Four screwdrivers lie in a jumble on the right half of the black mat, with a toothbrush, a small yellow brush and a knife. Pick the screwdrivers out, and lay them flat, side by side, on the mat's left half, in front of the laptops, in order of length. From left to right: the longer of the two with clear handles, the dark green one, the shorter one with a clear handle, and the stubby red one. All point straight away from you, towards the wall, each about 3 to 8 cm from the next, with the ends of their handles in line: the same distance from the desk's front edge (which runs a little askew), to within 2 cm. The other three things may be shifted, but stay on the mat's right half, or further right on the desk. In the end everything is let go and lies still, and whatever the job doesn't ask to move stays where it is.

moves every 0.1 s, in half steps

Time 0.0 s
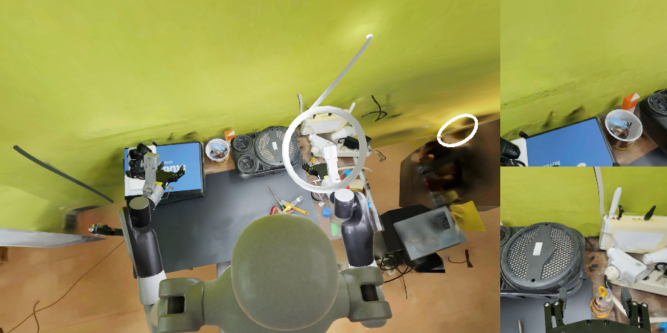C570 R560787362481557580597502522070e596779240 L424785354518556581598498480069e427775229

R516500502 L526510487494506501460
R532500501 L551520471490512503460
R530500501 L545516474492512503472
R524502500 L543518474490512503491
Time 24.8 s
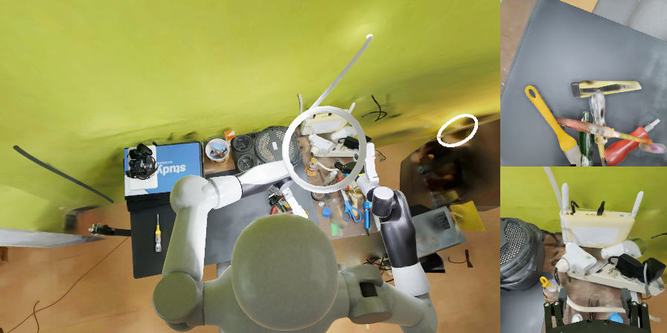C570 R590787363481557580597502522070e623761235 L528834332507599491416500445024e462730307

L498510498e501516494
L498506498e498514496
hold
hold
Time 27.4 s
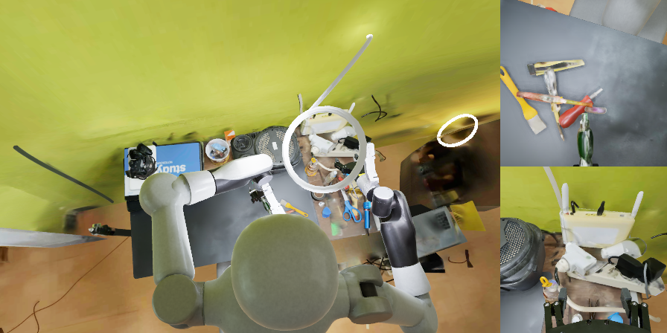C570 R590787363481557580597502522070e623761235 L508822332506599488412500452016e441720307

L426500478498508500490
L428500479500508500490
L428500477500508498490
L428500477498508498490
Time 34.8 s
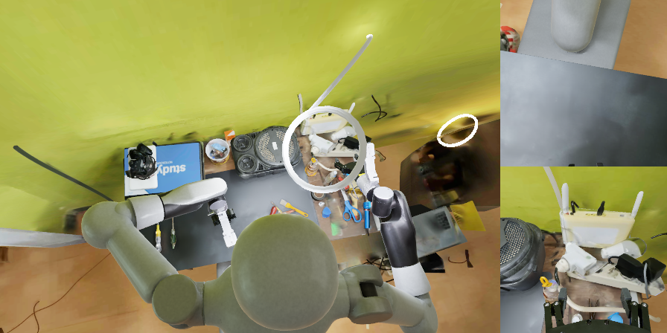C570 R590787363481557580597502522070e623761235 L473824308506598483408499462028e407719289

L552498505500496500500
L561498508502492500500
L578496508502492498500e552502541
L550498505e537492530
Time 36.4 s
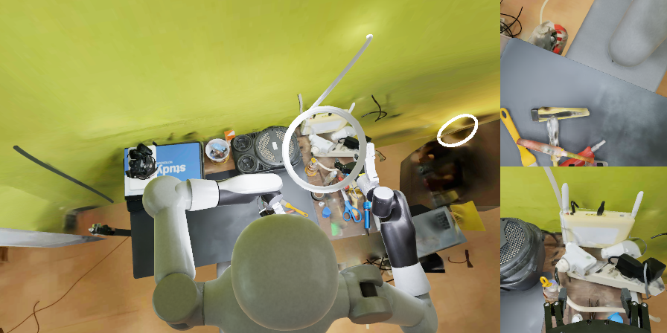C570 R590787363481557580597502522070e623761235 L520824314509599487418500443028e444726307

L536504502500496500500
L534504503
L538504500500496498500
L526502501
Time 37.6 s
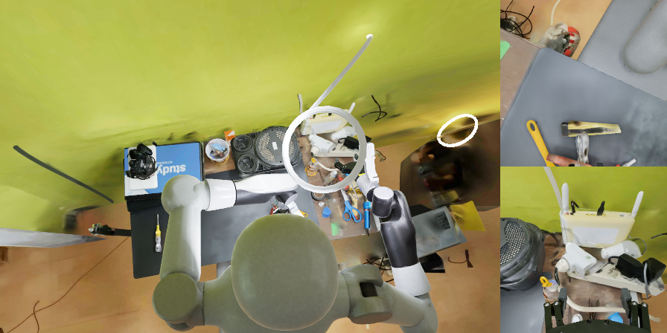C570 R590787363481557580597502522070e623761235 L532826316509599488421500439028e456728307

L504498498
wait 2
L504502496
L509508495
L509510493
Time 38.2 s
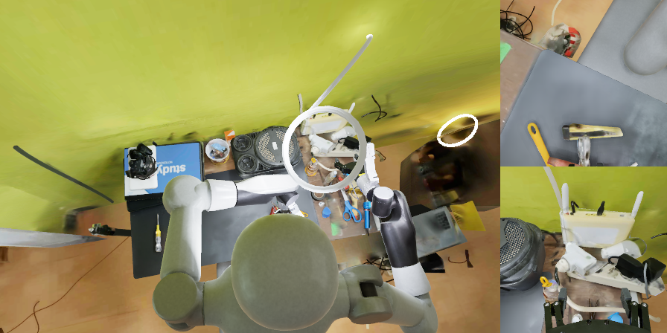C570 R590787363481557580597502522070e623761235 L533827315509599488421500439028e457729307

L507512493
L505512492
L505512490
L505512492
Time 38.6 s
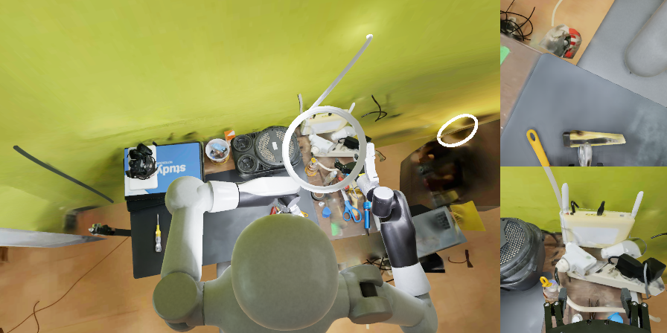C570 R590787363481557580597502522070e623761235 L534829314509599488421500439028e458730307

L503514494
L502516496
L500516498
L500516498
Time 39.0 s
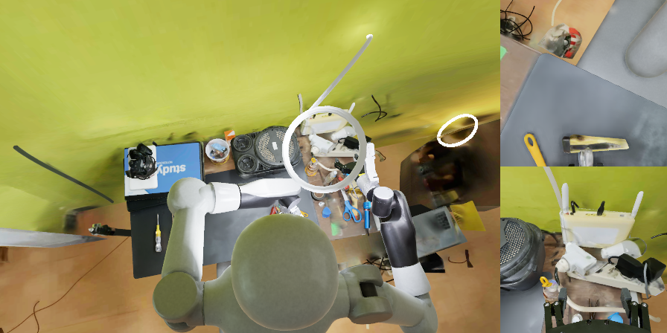C570 R590787363481557580597502522070e623761235 L535832314509599488421500439028e459732306

L500516498
L500516496e499522492
L500516496e497522492
L503512492
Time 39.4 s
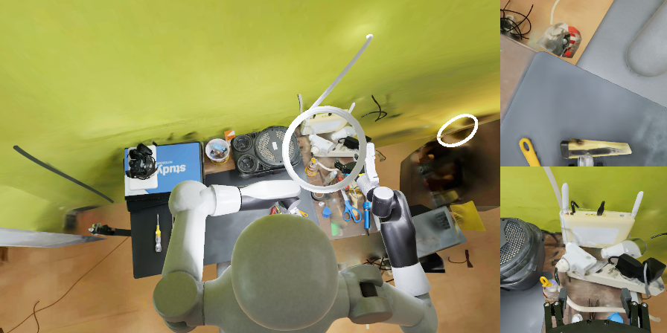C570 R590787363481557580597502522070e623761235 L535835313509599488421500439028e460735305

L500506498
hold
hold
hold
L502500500500500500471
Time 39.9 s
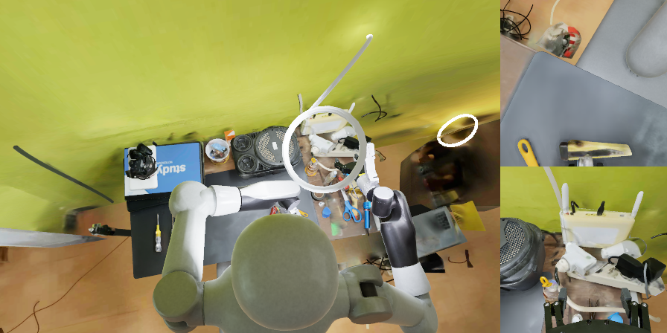C570 R590787363481557580597502522070e623761235 L535835313509599488421500439028e460735305

L502500500500500500471
L500500498500500500480
L500500498498500500480
L500500500498500500480
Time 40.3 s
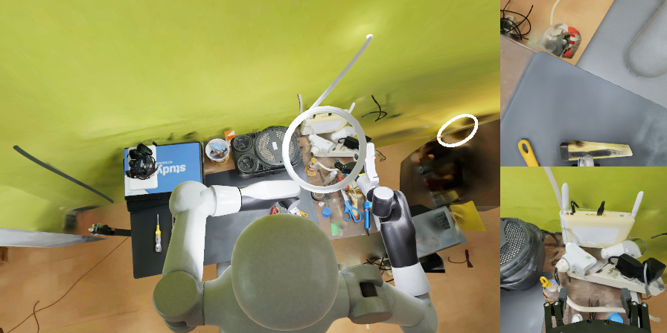C570 R590787363481557580597502522070e623761235 L535836313509599488421500439020e460736305

L498470500
L496442500
L474438499502504498490
L448452495504508500490
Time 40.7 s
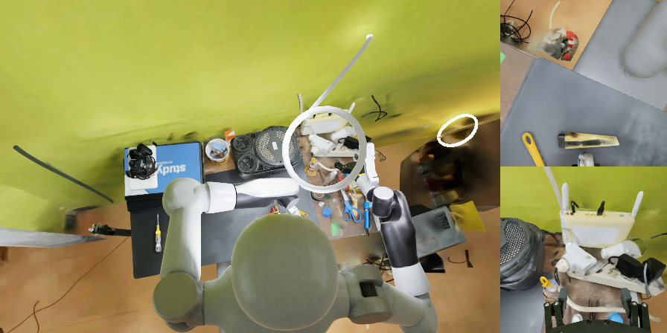C570 R590787363481557580597502522070e623761235 L532827312509599487419500441020e454730307

L434462493502508502490
L433478491502510502490
L427492489502510500490
L423498486502510500490
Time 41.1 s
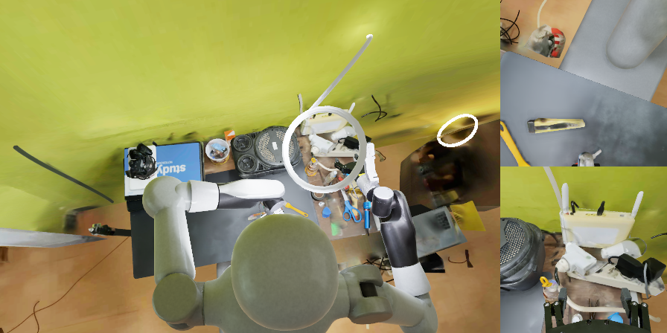C570 R590787363481557580597502522070e623761235 L518823309508599488415500447020e442725306

L450498493500506502490
L452500493500506502490
L439500488502510500490e457470492
L421500486502510502490e445464486
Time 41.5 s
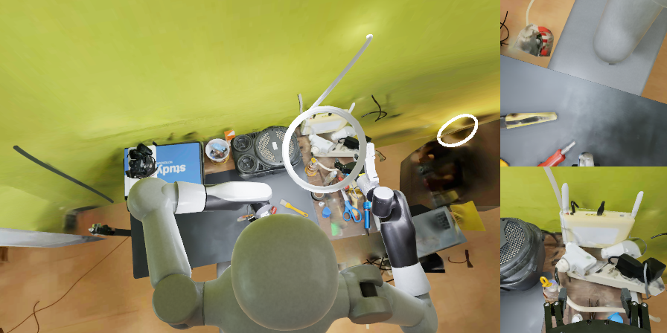C570 R590787363481557580597502522070e623761235 L507823307507599488412500452020e434722305

L448498493502506502490
L452500493502506500490
L439500488500510500490
L423500486500510502490
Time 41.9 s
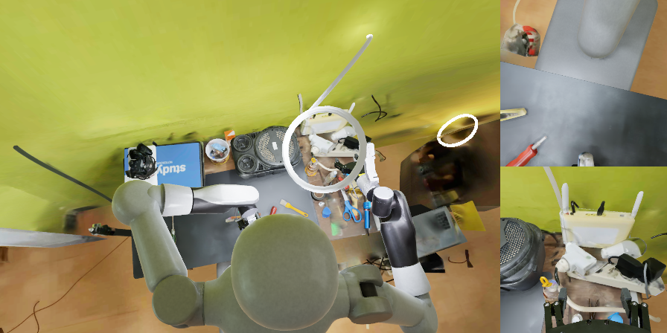C570 R590787363481557580597502522070e623761235 L496823305506599488410500457020e425718302

L452498493
L453498491502504502490
L439498488502508500490
L423500484500510500490
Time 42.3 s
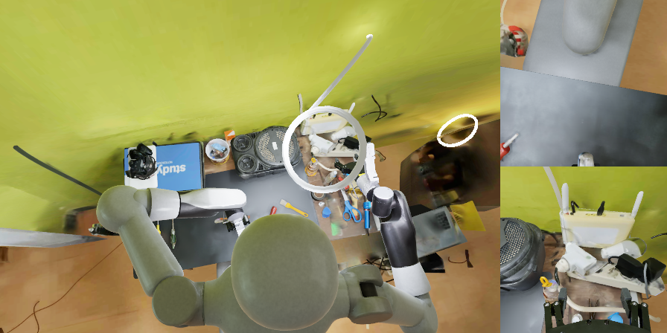C570 R590787363481557580597502522070e623761235 L485823302505599488407500462020e417715297

L451500491
L453500491502506502490
L441498488502510500490
L425500484500508502490
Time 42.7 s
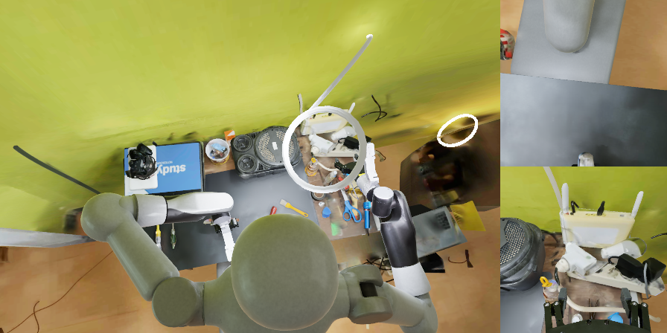C570 R590787363481557580597502522070e623761235 L473824300504599489405500468020e409712291

L452498493e460504462
L455498491502506500490e458510456
L443500484500508498490
L436502481500506500490
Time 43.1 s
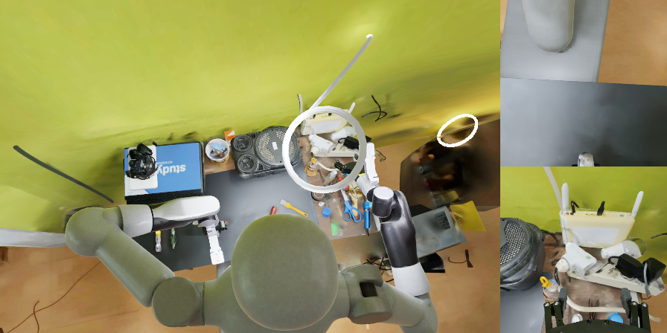C570 R590787363481557580597502522070e623761235 L462824298503599489404500473020e401712282

L435500487502508500490
L431498485500510500490e455504429
L445498488e462512438
L447502487500504500490
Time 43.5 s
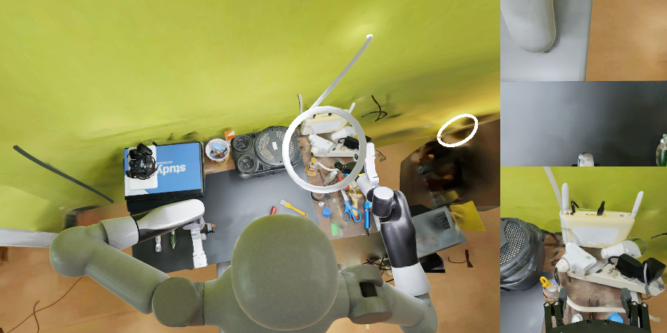C570 R590787363481557580597502522070e623761235 L450824296502599490402500480020e393712271

L437502486502508500490
L455500487
L459506490500504500490
L455514491500508500490e485512454
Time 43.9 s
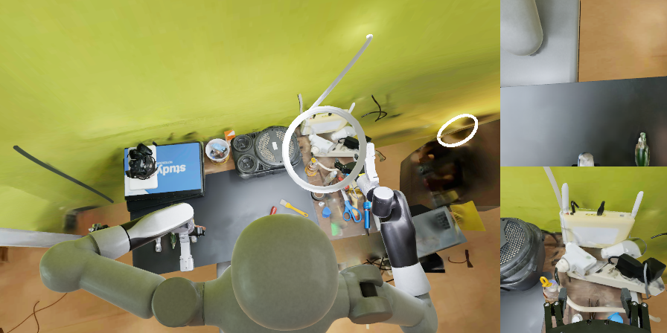C570 R590787363481557580597502522070e623761235 L440825294501600491401500485020e390712263

L461512492e486514458
L477520492500500500490
L481526494
L481528492500502500490
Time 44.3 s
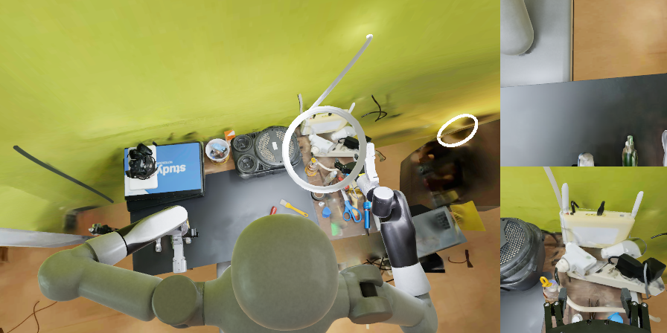C570 R590787363481557580597502522070e623761235 L435829293501600492401500487020e388714258

L487518493
L495516493
L498516498
L500518498
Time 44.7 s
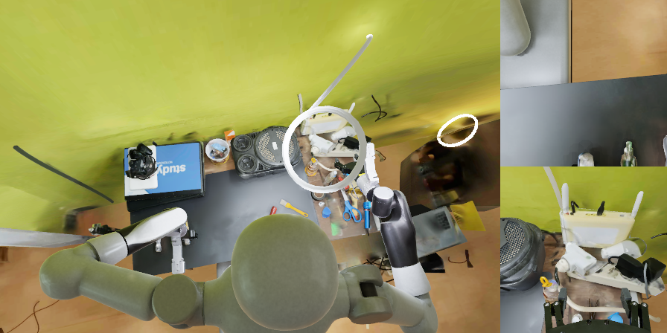C570 R590787363481557580597502522070e623761235 L434833292501600491401500487020e388715259

L500516498
L500516496
L498516498
L498512498
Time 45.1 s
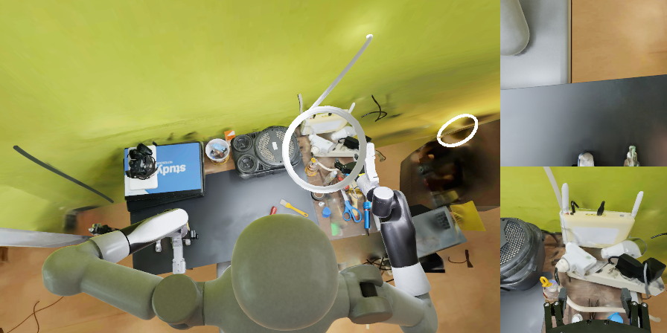C570 R590787363481557580597502522070e623761235 L434835292501600491401500487020e389716261

L498506498
hold
hold
hold
L500502500500500500514
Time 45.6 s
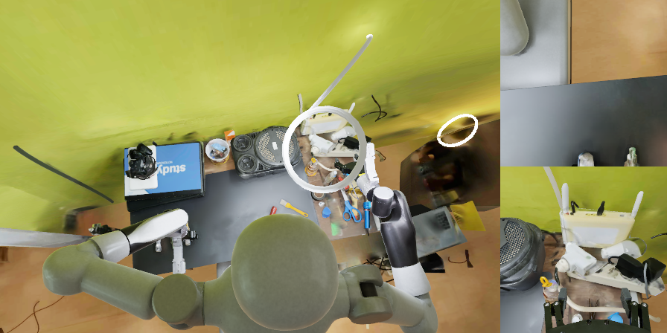C570 R590787363481557580597502522070e623761235 L434836292501600491401500487020e389716261

L500500500500500500510
L500500500500500500508
hold
hold
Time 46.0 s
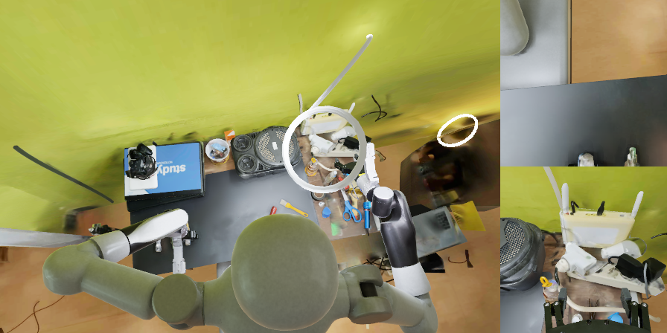C570 R590787363481557580597502522070e623761235 L434836292501600491401500487029e389716261

hold
L500474500
L500450502
L492436521506500501500
L484436537510500501500
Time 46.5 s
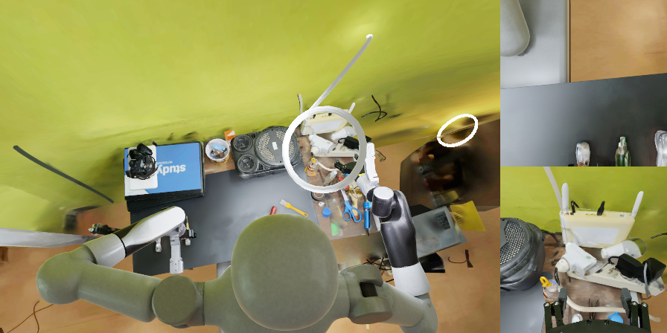C570 R590787363481557580597502522070e623761235 L433827293500600492401499487029e387713256

L479448546512500501500
L475458550514500499500
L475470546512500501500
L480478538510498501500
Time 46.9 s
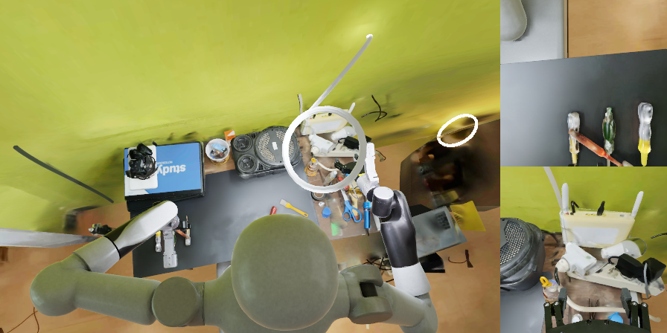C570 R590787363481557580597502522070e623761235 L428820301500600499401500487029e386711251

L485484531510500501500
L488488521506500501500
L492490517504500500500
L492490519
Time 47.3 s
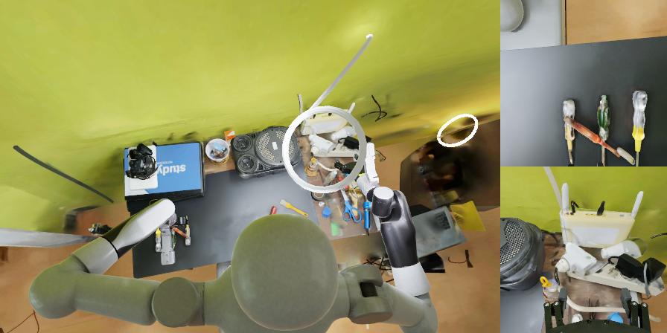C570 R590787363481557580597502522070e623761235 L426819305499600503401500487029e386711250

L492492517504500500500
L492492517506500501500
L492492515
L492490515
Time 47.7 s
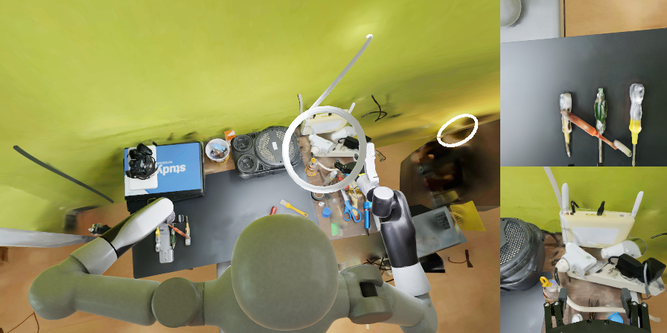C570 R590787363481557580597502522070e623761235 L424818307499600505401499487029e386711249

L495492514504500500500
L499494510
L502496504
L502496504
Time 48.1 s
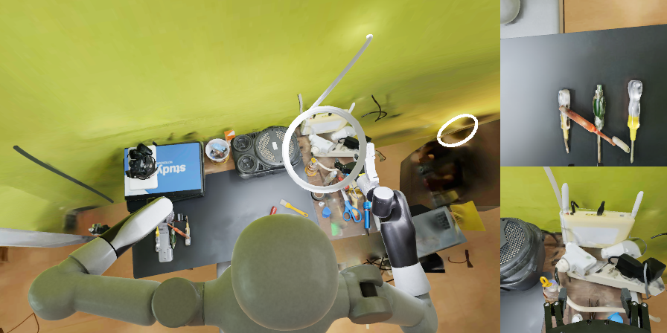C570 R590787363481557580597502522070e623761235 L424817308499600506401499487029e386711249

L500496504
L500496504
L500496504
L502496504
L502496504
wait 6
L500506496496486498493
L499514492492470497493
L497518490490466499495
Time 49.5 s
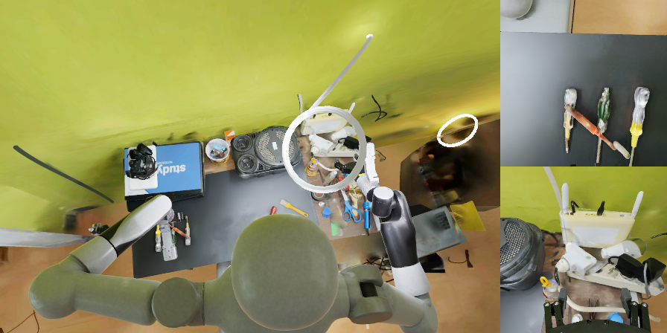C570 R590787363481557580597502522070e623761235 L424818308500600503404501474023e386711250

L499520486490466499500
L499520486490466497500
L498520484490466497500
L497520486490466497500
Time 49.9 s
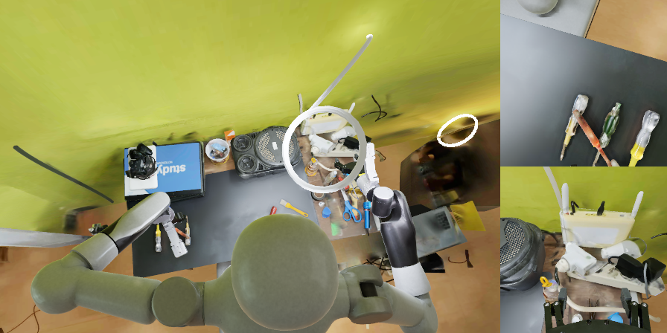C570 R590787363481557580597502522070e623761235 L424821305502600497413501450022e387711252

L500520484490466495500
L498520484490466495500
L497520486490464495500
L497512490494480497500
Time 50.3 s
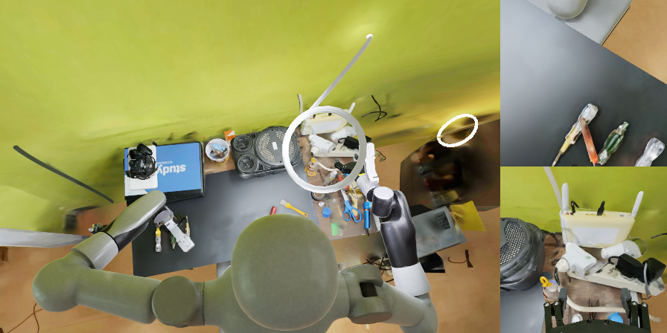C570 R590787363481557580597502522070e623761235 L425824303507599493428500431022e387712253

L497510492496484498500
L499512492496478496500
L497514492496478496500
L497514490494478495500
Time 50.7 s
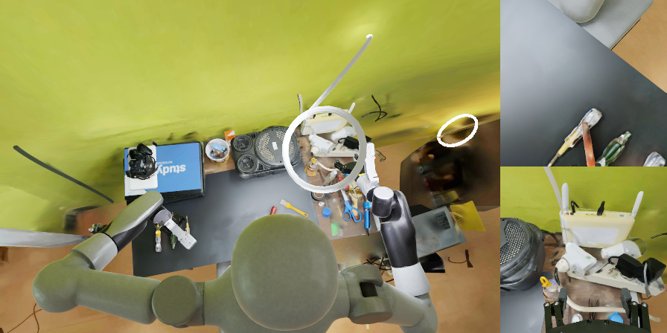C570 R590787363481557580597502522070e623761235 L425826302512599491438500422022e387713253

L499514490494474495500
L499512492496476496500
L497508494498488498500e499510490
L496504498
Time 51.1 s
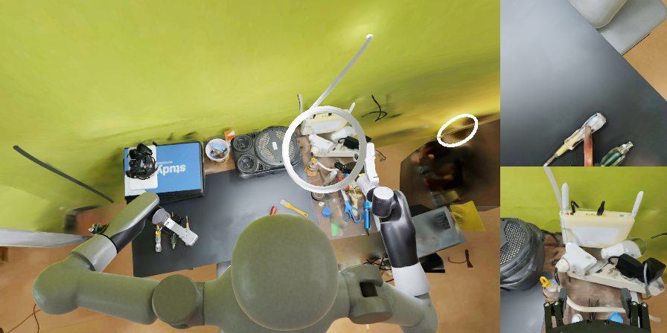C570 R590787363481557580597502522070e623761235 L425827301515598491448500415022e386713251

L498504496
L498504496
L498502498
hold
hold
L498502498
L498502498
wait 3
L500506498
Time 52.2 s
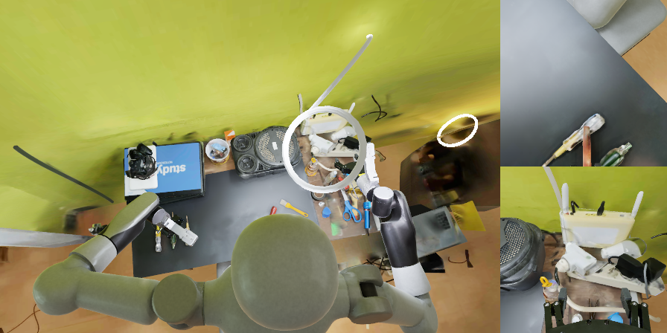C570 R590787363481557580597502522070e623761235 L425828300515598491448500414022e386714251

L503512494500502500500
L503514492
L505514490498504500500
L503510494
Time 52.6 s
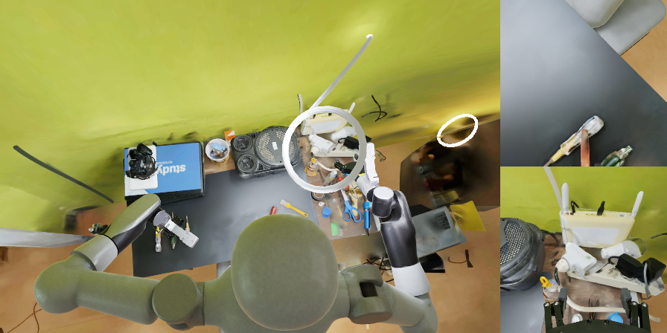C570 R590787363481557580597502522070e623761235 L425830300515598491447500415022e387715252

L504512496
L502514496
L502516496
L502516496
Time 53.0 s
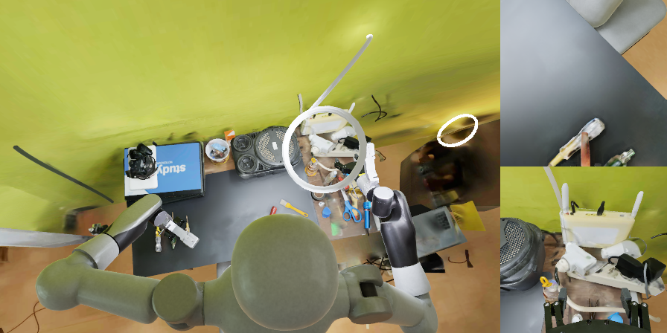C570 R590787363481557580597502522070e623761235 L425833300515598490447500415022e387715254

L502516496
L502514496
L502508496
L502504496
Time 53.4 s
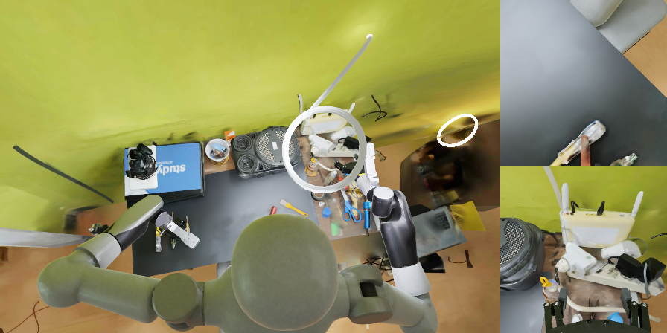C570 R590787363481557580597502522070e623761235 L425834299515598490447500415022e387716255

hold
hold
hold
hold
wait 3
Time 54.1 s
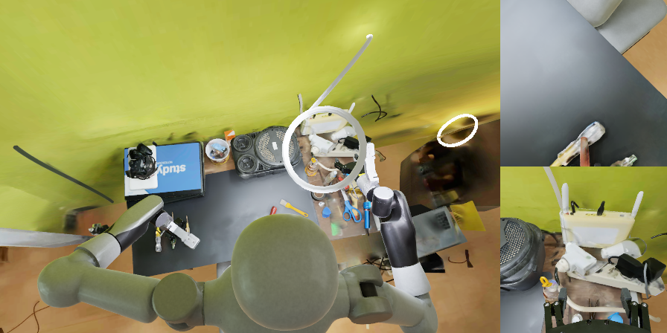C570 R590787363481557580597502522070e623761235 L426835299515598490446500416022e387716255

L500500500500500500477
L500500500500500500477
L500500500500500500488
L500500500500500500489
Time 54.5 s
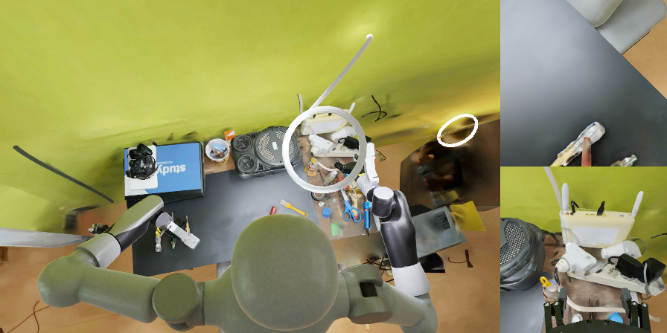C570 R590787363481557580597502522070e623761235 L426835299515598490446500416012e387716254

L500500500500500500489
L500500500500500500489
L500488500
L500476502
L505452507502496500490
L511432511502494500490
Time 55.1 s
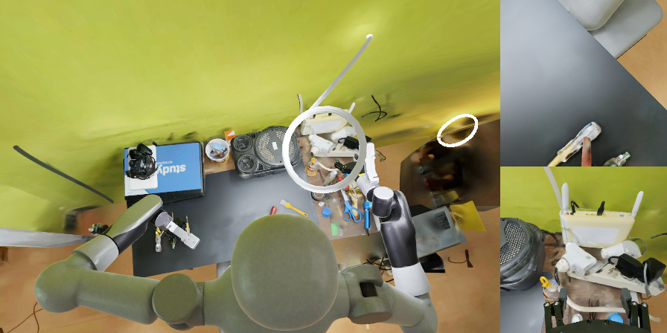C570 R590787363481557580597502522070e623761235 L426829298514598489447498415012e387715252

L536444522502480498490
L557462530502466496490
L542482518500480496490
L540490518499482492490
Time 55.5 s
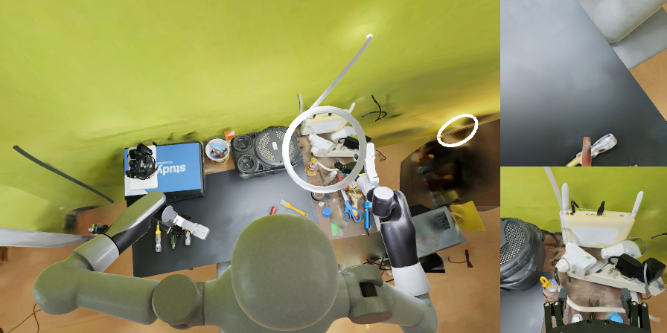C570 R590787363481557580597502522070e623761235 L435823301519598492463499407012e387714252

L552496521497470488490
L560498524498466484490
L558500520496468481490
L558500520498466484490
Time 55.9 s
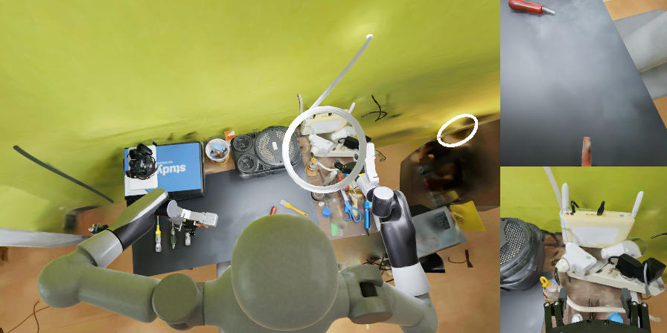C570 R590787363481557580597502522070e623761235 L447822305532595495487500401012e387716255

L562502522499464486490e505522509
L566502521499464488490e505526509
L568502519499464490490
L570500519501464494490
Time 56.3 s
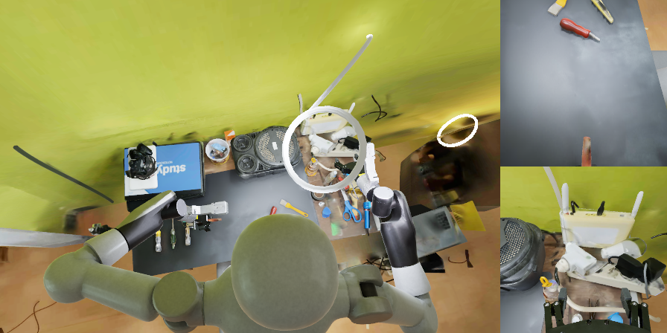C570 R590787363481557580597502522070e623761235 L458823310538592504511500401012e388719257

L570500519500464496490
L572500519500466496490
L572500519500464498490
L574500520500464498490
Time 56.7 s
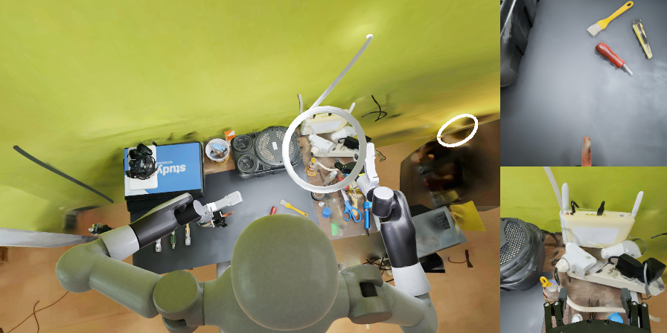C570 R590787363481557580597502522070e623761235 L473823315536592517542500409012e392727264

L575500518500464498490
L575500518500464498490e536574520
L577500518500464498490e544582519
L575502516496466502490
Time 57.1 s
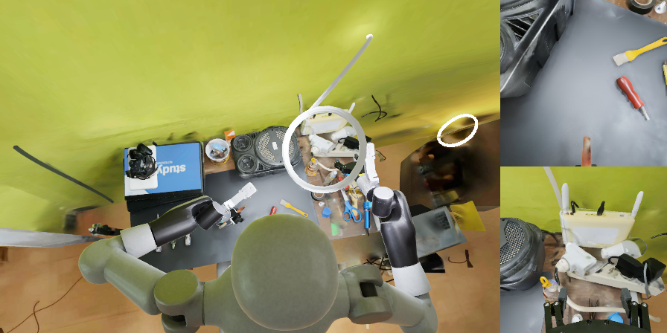C570 R590787363481557580597502522070e623761235 L486824319529592526565501424012e401741269

L569502515491468507490
L566500519487468511490
L567500517483470510490
L566506519483470510490e589520569
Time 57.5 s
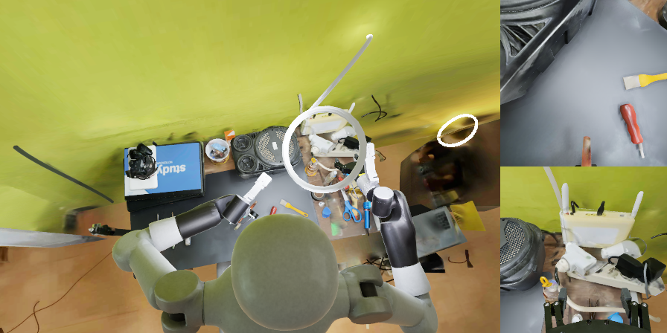C570 R590787363481557580597502522070e623761235 L498825321516597520581499441012e416753278

L560512522485470509490e583498573
L534506522493484507490
L523514514496490504490
L517526510496488504490e529488527
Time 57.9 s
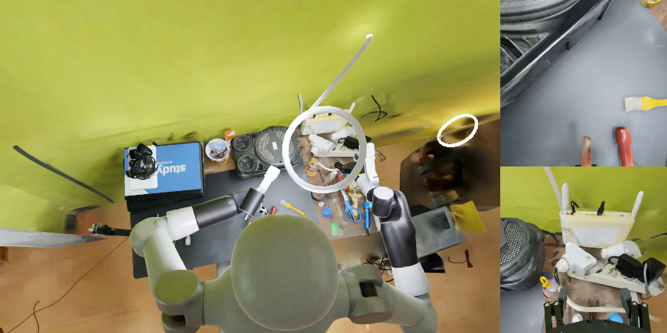C570 R590787363481557580597502522070e623761235 L506828324509598515588499452012e427754286

L517528508496488504490e529484531
L509514511500494504490
L503512506
L502514504
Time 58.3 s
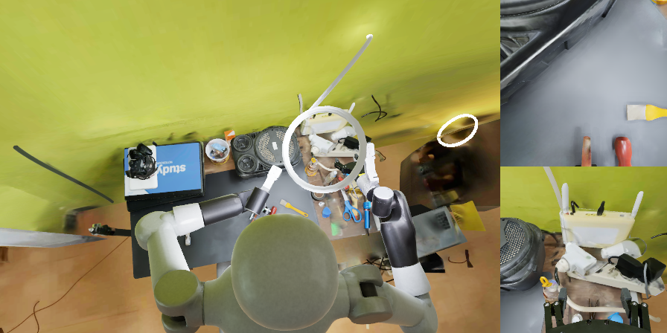C570 R590787363481557580597502522070e623761235 L507832325507599515589501455012e431752290

L500516502e501484512
L500516500e500480516
L497510508
L499512506
